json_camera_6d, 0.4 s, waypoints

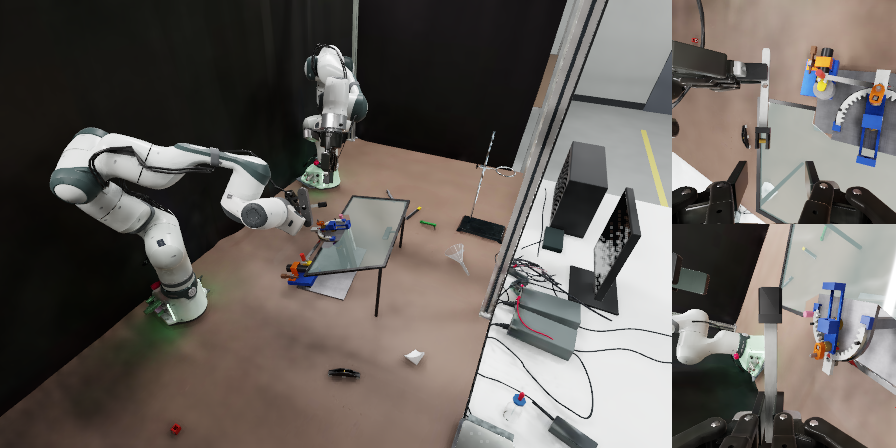R -130 -56 1348, 25 -10 96, 14 99 7, 10. L -29 -154 1345, -9 99 12, 22 -10 97, 52. Camera 1122, 0 -80 -60
{"right": {"position": [-0.130, -0.056, 1.348], "rotation": [0.958, -0.123, -0.259, 0.144, 0.987, 0.065], "gripper": 0.010}, "left": {"position": [-0.029, -0.154, 1.345], "rotation": [-0.970, -0.115, 0.212, 0.224, -0.097, 0.970], "gripper": 0.052}}

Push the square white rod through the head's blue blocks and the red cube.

{"right": {"position": [-0.128, -0.053, 1.349], "rotation": [0.959, -0.125, -0.254, 0.144, 0.988, 0.059], "gripper": 0.000}, "left": {"position": [-0.034, -0.132, 1.337], "rotation": [-0.968, -0.129, 0.217, 0.229, -0.092, 0.969], "gripper": 0.051}}
